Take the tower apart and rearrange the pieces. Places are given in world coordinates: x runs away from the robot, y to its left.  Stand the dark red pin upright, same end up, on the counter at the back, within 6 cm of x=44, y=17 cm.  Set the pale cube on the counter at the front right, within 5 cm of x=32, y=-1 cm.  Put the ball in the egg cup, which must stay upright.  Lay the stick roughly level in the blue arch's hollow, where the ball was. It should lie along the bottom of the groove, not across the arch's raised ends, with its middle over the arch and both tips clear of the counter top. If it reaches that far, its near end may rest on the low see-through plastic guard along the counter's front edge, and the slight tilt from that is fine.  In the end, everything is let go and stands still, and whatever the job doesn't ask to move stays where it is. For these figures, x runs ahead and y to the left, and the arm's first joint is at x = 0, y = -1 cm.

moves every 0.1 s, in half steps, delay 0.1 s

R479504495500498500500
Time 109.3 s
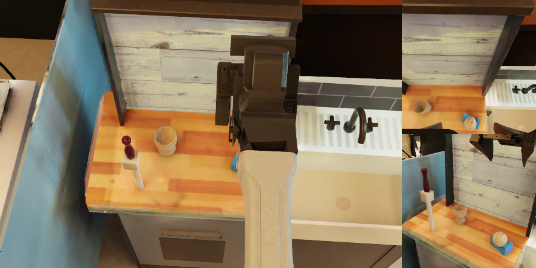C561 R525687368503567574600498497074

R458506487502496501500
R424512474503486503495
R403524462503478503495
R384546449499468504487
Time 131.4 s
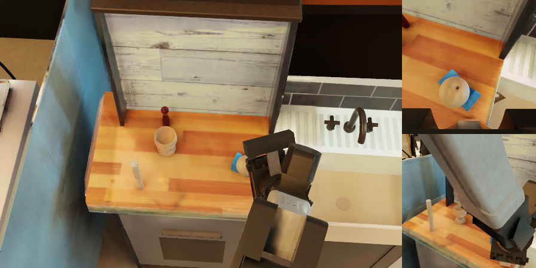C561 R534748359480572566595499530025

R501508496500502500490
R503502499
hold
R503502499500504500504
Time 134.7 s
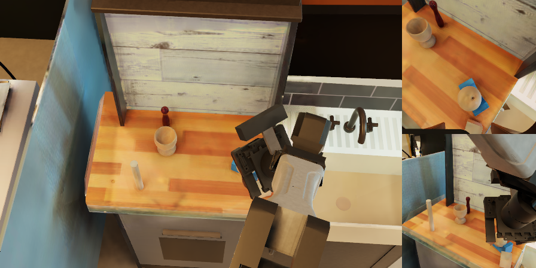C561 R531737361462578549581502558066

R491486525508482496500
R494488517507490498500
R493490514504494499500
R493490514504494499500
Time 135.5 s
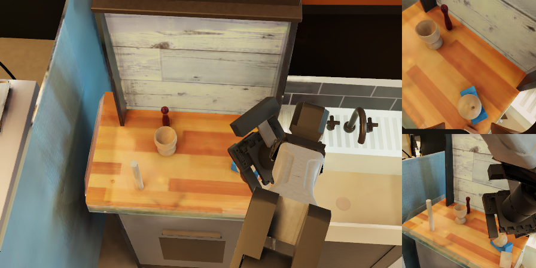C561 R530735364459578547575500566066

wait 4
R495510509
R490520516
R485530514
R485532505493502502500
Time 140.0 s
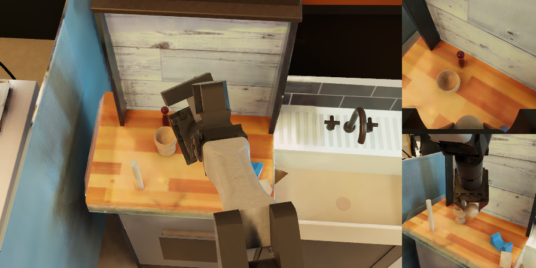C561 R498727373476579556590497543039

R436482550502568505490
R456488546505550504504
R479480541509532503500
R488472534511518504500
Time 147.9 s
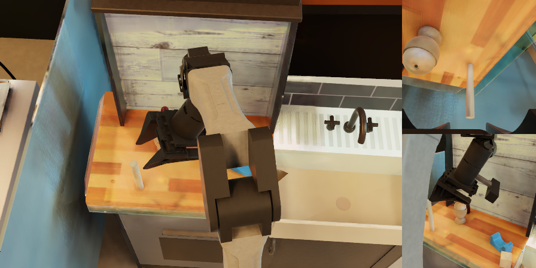C561 R475720361452586485533501406052

R497498501
hold
R491514497
R485526495
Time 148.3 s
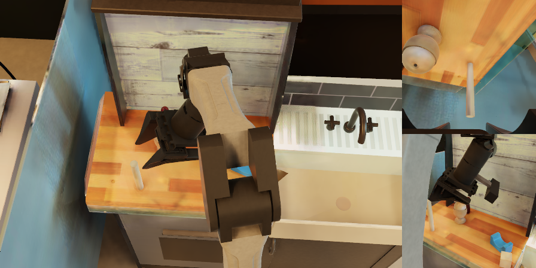C561 R475720361451586484532501405052

R481534487
R484536480494500498500
R486534480494500498500
R488530485
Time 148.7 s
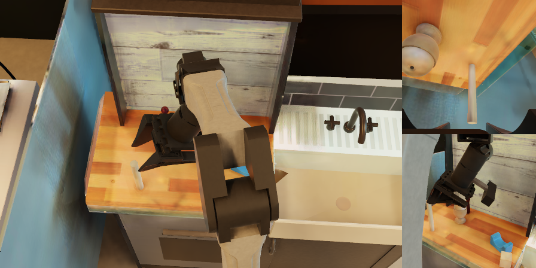C561 R472723361451586486532502405052

R491530484
R491530484
R491528484
R489528483
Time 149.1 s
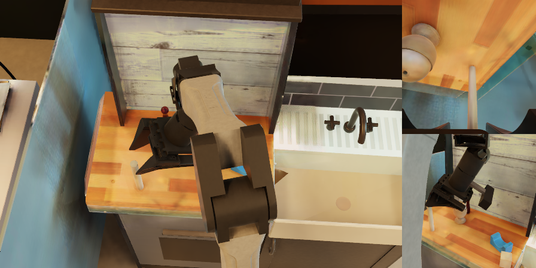C561 R471726360451586486532502405052

R491524484
R495520485
R498516487
R498514489
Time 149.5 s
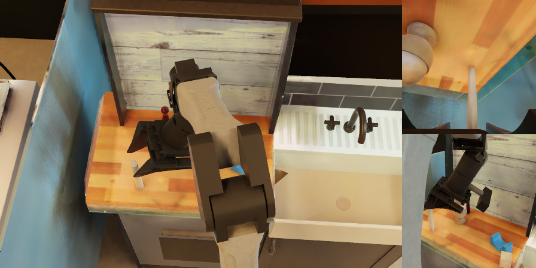C561 R470727360451586485532502405052

R498514489
R498514489
R500512489
R500506494
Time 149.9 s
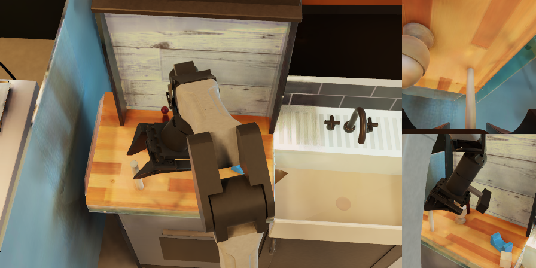C561 R470729359451586485532501405052

hold
hold
hold
R500500500500500500460
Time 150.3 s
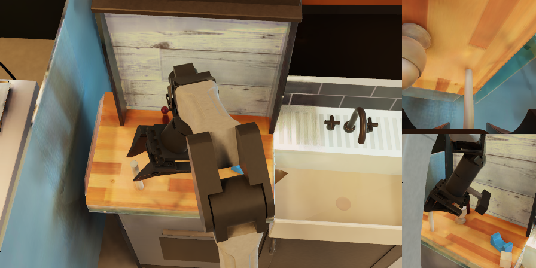C561 R470729358451586484532501405052

R500500500500500500460
R500500500500500500471
R500500500500500500493
hold
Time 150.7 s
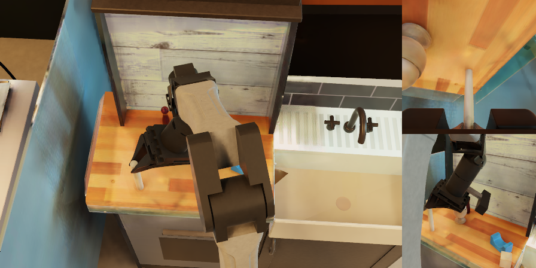C561 R470729358451586484532501405012

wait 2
R499490502504500501490
R499478504506500502490
R502454507514500503490
R503430510520500505490
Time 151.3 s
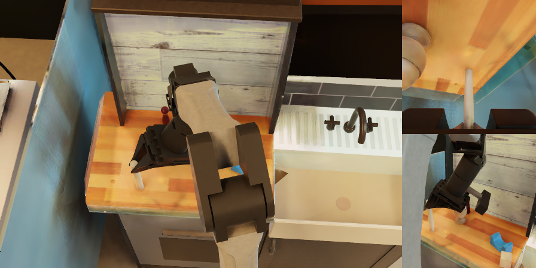C561 R470729358451586484532501405012

R524416515527496497490
R545412522530492487490
R565430531542482472490
R582448539554476462490
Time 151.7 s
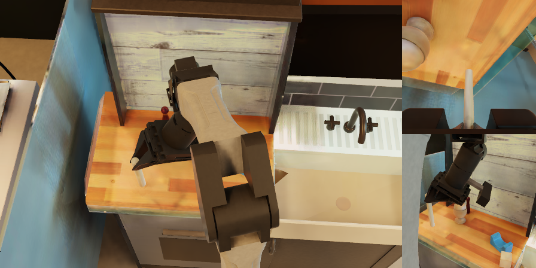C561 R472722358454588487534504406012

R593466532557470452490
R597476525557468446490
R600486522557466441490
R602498517556466437490
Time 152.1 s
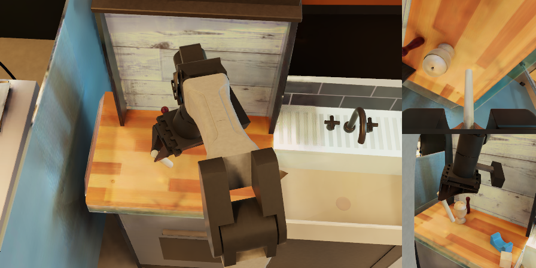C561 R483720361474597504549517415012

R604510507549468432490
R603514502547470432490
R597512500546470429490
R596510498546470429490
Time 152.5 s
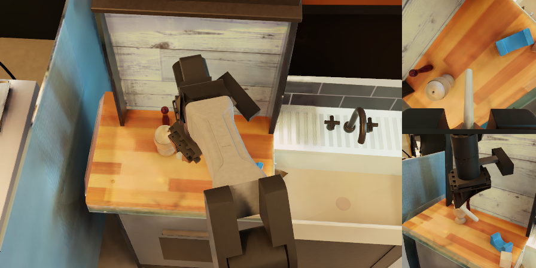C561 R495724363500596528567521429012

R594508499544472429490
R595510495543474426490
R591510494539476425490
R591512489537476424490
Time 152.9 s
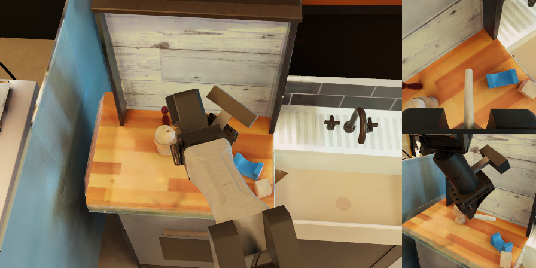C561 R506729364523582553582514445012

R587512488531480428490
R586514484526482431490
R581514482517488445490
R575516480507494456490
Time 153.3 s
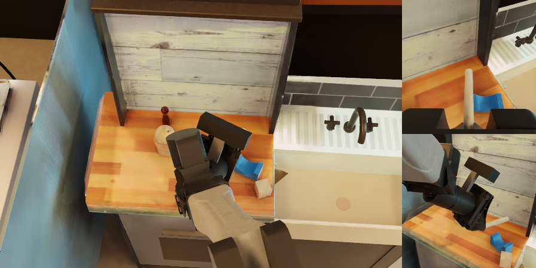C561 R515735363537559572590499456012

R554504485502496471490
R537496492498500480490
R522492497498500489490
R516488502500502494490
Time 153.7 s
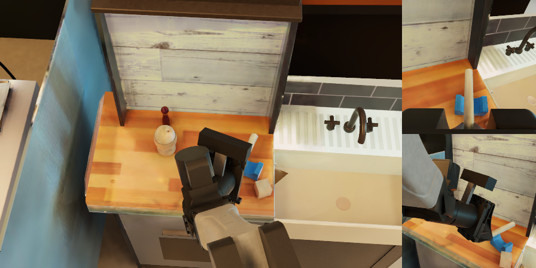C561 R521738361541553575590488459012

R515488501502504494490
R514488503
R510488501
R508490503
